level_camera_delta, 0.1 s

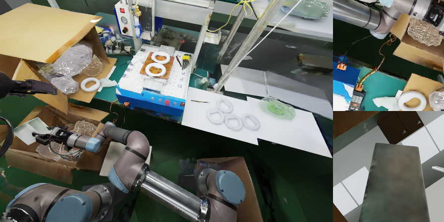R -660 672 225, -96 -16 21, -9 -56 -82, 60. L -396 336 245, -5 87 49, -99 2 -12, 88. Camera 760, 7 87 50, 100 -8 0

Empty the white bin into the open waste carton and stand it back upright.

R499498499501500500460
